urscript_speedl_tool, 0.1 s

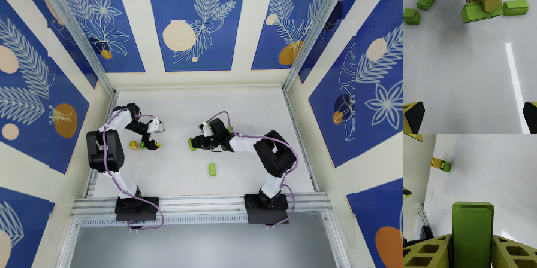R -54 878 447, -83 54 10, 55 78 30, 31. L -212 843 473, 72 70 -4, -3 -3 -100, 93. Camera 965, -1 86 51, 100 1 0

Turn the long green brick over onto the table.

speedl(in_tool([0.033, -0.004, -0.078, 0.37, 0.31, 0.51]), a=5) # right
rq_move(255) # right
speedl(in_tool([0.079, 0.008, 0.089, 0.00, 0.57, 0.00]), a=5) # left
rq_move(0) # left
